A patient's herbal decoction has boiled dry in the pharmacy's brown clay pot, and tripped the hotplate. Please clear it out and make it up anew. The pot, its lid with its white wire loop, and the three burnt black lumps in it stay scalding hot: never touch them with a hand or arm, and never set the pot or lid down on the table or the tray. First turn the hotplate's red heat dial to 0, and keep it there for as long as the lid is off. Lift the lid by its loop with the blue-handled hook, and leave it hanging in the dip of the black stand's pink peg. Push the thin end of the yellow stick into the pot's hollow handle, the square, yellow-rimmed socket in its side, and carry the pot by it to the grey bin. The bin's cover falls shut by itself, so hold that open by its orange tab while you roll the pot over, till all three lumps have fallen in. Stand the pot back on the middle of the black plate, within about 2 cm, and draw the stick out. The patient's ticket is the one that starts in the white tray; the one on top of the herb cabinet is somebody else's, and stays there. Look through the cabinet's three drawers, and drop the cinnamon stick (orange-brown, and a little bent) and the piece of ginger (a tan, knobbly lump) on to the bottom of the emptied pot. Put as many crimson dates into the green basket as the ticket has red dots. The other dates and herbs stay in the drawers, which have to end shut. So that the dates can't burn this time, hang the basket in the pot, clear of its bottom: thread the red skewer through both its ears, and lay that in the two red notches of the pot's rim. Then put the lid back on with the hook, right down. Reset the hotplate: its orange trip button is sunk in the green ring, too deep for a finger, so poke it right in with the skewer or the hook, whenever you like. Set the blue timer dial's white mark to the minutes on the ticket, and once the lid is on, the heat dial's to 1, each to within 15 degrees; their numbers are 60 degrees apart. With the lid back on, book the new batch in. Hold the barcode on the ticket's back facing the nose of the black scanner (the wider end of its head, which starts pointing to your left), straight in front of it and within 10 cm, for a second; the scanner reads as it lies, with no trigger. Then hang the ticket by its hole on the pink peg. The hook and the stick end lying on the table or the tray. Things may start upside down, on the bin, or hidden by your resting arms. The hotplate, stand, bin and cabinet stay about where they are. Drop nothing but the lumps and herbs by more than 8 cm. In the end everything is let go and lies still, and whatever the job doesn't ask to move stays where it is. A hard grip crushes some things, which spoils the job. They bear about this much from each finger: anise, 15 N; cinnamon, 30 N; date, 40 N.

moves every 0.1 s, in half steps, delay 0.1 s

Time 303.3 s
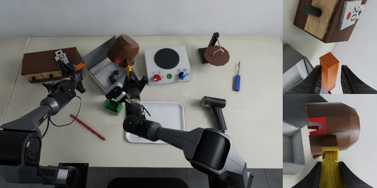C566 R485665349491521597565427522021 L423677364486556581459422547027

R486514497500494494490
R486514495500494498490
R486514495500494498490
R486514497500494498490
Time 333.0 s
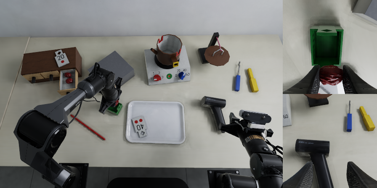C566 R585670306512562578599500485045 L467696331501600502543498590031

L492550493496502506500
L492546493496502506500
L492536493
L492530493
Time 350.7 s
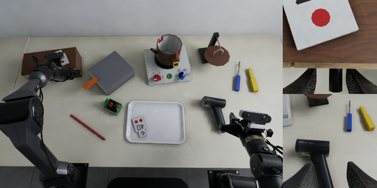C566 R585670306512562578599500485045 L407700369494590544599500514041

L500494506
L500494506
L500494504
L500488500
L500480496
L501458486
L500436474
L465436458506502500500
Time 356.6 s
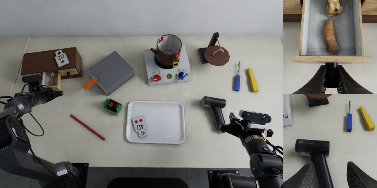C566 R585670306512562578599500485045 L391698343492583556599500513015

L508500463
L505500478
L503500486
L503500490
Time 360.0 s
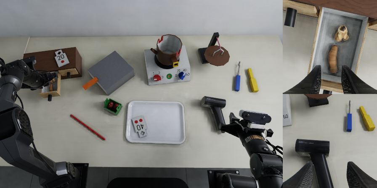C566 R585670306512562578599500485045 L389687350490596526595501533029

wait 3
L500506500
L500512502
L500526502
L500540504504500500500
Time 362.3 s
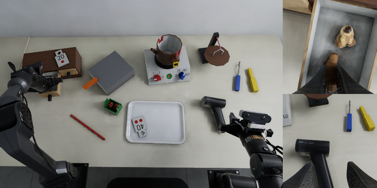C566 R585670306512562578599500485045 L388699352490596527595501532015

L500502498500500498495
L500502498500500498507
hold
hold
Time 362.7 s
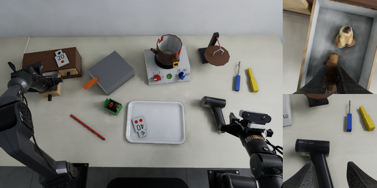C566 R585670306512562578599500485045 L389699352490596527595501532014

hold
hold
L502492498
L502484498
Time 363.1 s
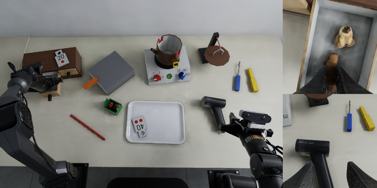C566 R585670306512562578599500485045 L389699352490596528595501532014

L504460496
L504436494
L515412519504506504500
L525400547510512505500
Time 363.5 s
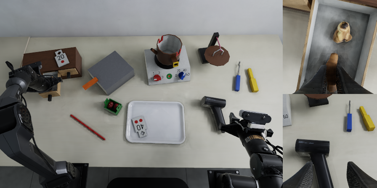C566 R585670306512562578599500485045 L390693351492596526595500531014

L549412585520520507500
L571428608525526508500
L591442617527528508500
L602450618526530506500
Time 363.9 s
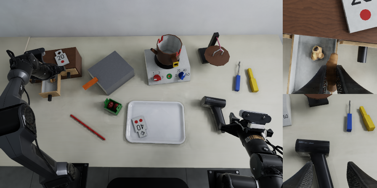C566 R585670306512562578599500485045 L400683365493593536598501519014

L609454613528528504500
L611450609528528504500
L621448601528528502500
L626448594530528500500
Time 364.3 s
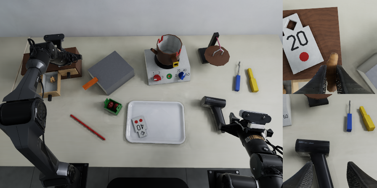C566 R585670306512562578599500485045 L419679381498588548600501501014

L632446584530526498500
L637446578530526498500
L641444569528526496500
L644444561528526496500
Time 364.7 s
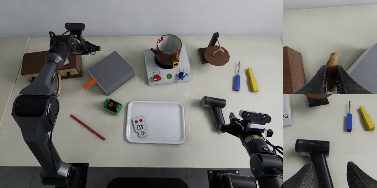C566 R585670306512562578599500485045 L444673394509580559599501484014

L647444551528526494500
L651442543528526494500
L652440533528526492500
L654440524527526490500
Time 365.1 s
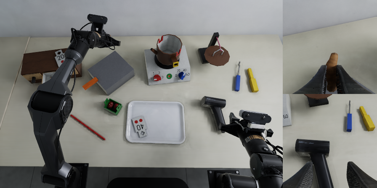C566 R585670306512562578599500485045 L465669399519574565595501470014

L653440512525526490500
L655440506525526488500
L656448496525526488500
L658454488525526488500
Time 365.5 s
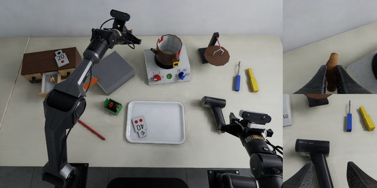C566 R585670306512562578599500485045 L494663399534564569589500455014

L653468480525526488500
L651478477525524486500
L629488478521520487500
L609490479519518487500
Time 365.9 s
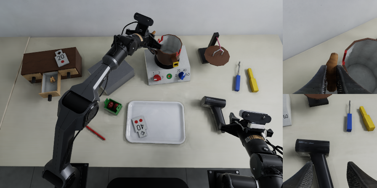C566 R585670306512562578599500485045 L515665394546557568583500445014

L575486485515512491500
L552480491514508493500
L526476500512504493500
L514474505510502495500
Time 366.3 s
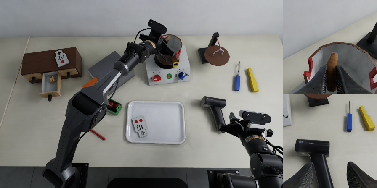C566 R585670306512562578599500485045 L525667391551553568580499440014

L508474505508502496516
L504476504506500498516
L504476504508500498510
L504474504508500498500
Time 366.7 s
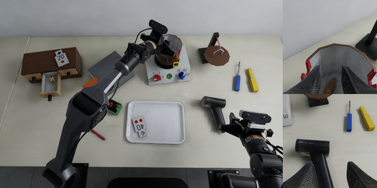C566 R585670306512562578599500485045 L525666391552552568580500439030

L502476506506500498500
L500480504
L500486502
L500494500
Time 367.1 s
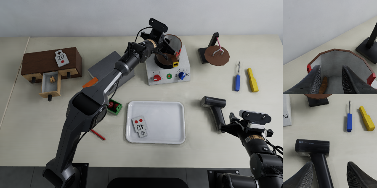C566 R585670306512562578599500485045 L525664392552550569580500439030

hold
hold
hold
hold
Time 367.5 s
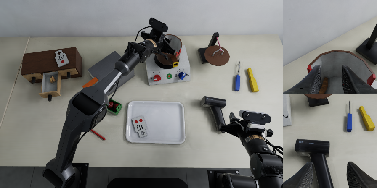C566 R585670306512562578599500485045 L525664392553550569580500439030

hold
L496498492
L491496487
L472494468
L455492453498498500500
L419498451492488499508
L387506457486478497508
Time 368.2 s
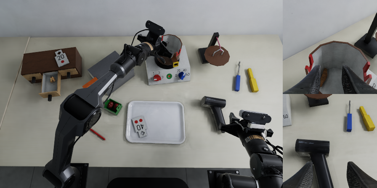C566 R585670306512562578599500485045 L519663385551552568580499440034

L362520471480468497505
L348528479478462497500
L345534482476460498500
L346534480474460498500
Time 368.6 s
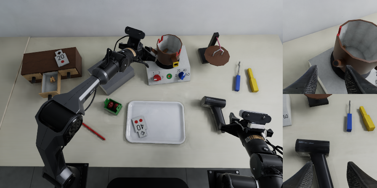C566 R585670306512562578599500485045 L496665380539560570590492457038

L346536478472462498500
L348540473470462498500
L348542471470462498500
L348544469470462496500
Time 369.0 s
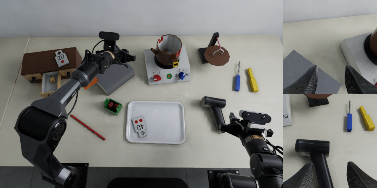C566 R585670306512562578599500485045 L468669377523570567597486482038

L350544467468462496500
L350542467468462496500
L352542465468462498500
L351542463470462498500
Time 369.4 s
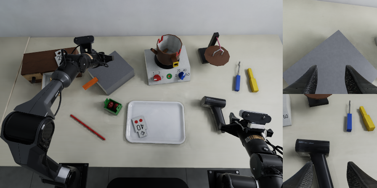C566 R585670306512562578599500485045 L447674374511579560599484503038

L351544463470462496500
L351544463468462496500
L353544463468462496500
L356544465468462496500
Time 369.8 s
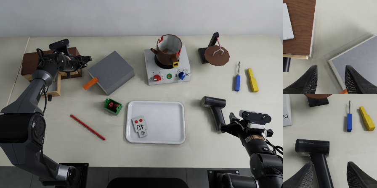C566 R585670306512562578599500485045 L419679368499588548594485529038

L358544467470462496500
L360544467470464496500
L378540470472468496500
L396538472474472496500
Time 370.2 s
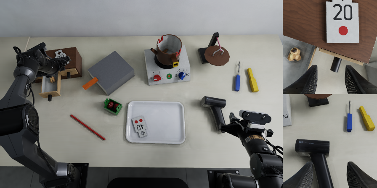C566 R585670306512562578599500485045 L397683365493594535586488549038

L429530478480482497500
L451526483486488499500
L475520488490494499500
L487518491492496499500
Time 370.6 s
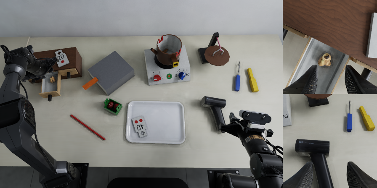C566 R585670306512562578599500485045 L389685363491595529583491556038

L496516492494498498500
L498516492
L498516492
L498514492
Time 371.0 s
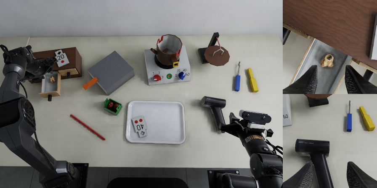C566 R585670306512562578599500485045 L389685363491596528582491556038

L498514492
L498510494
L500506496
L500504496
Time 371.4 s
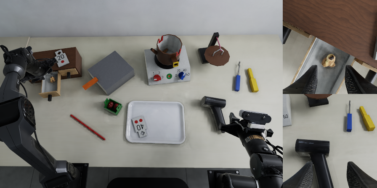C566 R585670306512562578599500485045 L389686363491596527582492557038

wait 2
L500508500
L500512500500498498500
L500526502502494498500
L498538504502490498500
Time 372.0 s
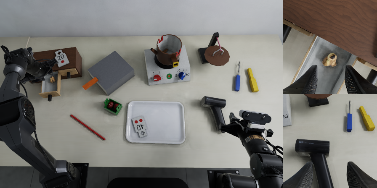C566 R585670306512562578599500485045 L389689362492596525581492558038

L497544508504492498500
L497544510504494498500
L497536512
L497530512
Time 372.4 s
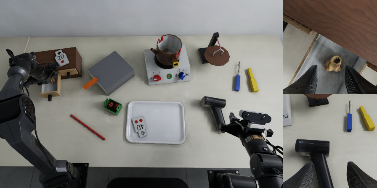C566 R585670306512562578599500485045 L388696362491597524580492560038

L499520510
L501514510
L501506508504498500495
L501502508504498500495
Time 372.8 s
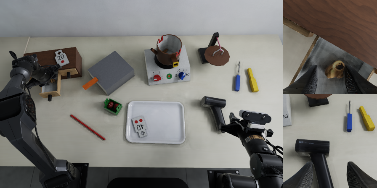C566 R585670306512562578599500485045 L388699362491597525580492560035

L501500508504498500492
L501500508504498500492
L502500508504500500492
L502498508504500500492
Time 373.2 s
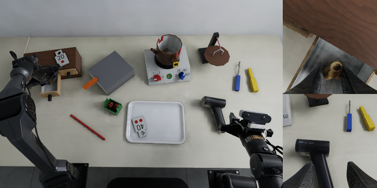C566 R585670306512562578599500485045 L388699363491596525580492560025

L502498506504500500492
L502500504502500500492
L502500502502500500495
L502500502500500500495
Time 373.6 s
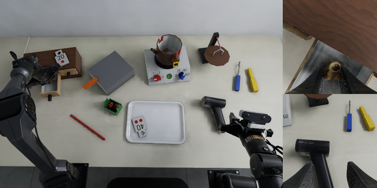C566 R585670306512562578599500485045 L388699363491596526579491560024

L502500500500500500506
hold
hold
hold
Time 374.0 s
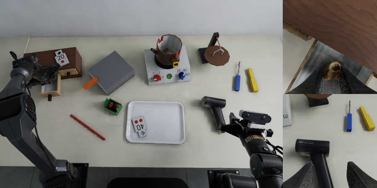C566 R585670306512562578599500485045 L388699363491596526579491560024

L500490498
L502482498
L502456496
L504432494
L513402509504504502500
L522384527508510503500
L552384555514520507500
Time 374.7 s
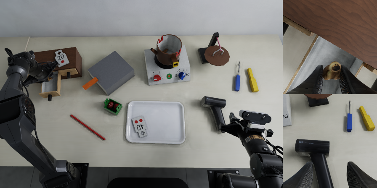C566 R585670306512562578599500485045 L390686365491596528580490559024

L579392575519530509500
L604418590521538511500
L616438593523542513500
L626462590523544513500
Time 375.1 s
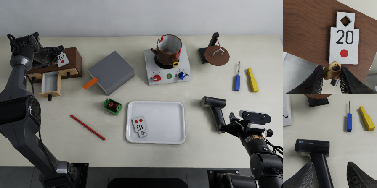C566 R585670306512562578599500485045 L407674379494591540590488541024

L630474588523544513500
L633474582525542512500
L637470578527542510500
L642468567529542510500
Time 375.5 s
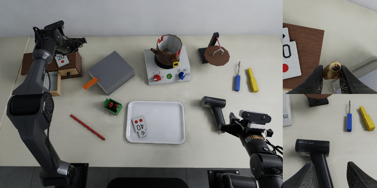C566 R585670306512562578599500485045 L430672391501586551598488518024

L644466561529540510500
L649466551529540508500
L651464545528538506500
L654464534528538506500
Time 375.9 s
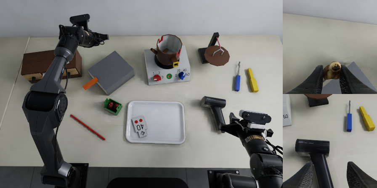C566 R585670306512562578599500485045 L455669398511578561599489496024

L656462528528538504500
L657462518528538504500
L657460510528538504500
L656460500530536502500
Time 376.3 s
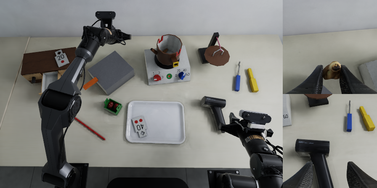C566 R585670306512562578599500485045 L481665400524570567596491475024

L658460492530536500500
L657462482530534500500
L657466474528534498500
L652480466528532498500
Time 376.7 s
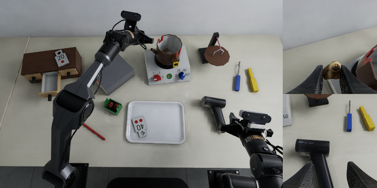C566 R585670306512562578599500485045 L507663396538561569590494457024

L646492463528532496500
L624502464526528496500
L604512467522524499500
L571512476516516499500
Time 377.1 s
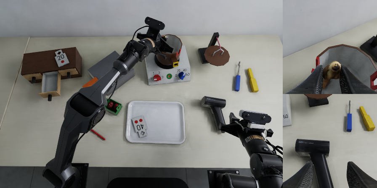C566 R585670306512562578599500485045 L525664390549553569583496444024

L547508485512512501500
L524500495508508501500
L510492499508504501500
L504488502506502502516
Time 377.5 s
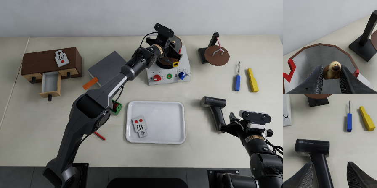C566 R585670306512562578599500485045 L531667387552552568580498440024

L504486502506502500516
L502486504506502500510
L502488504
L502488502
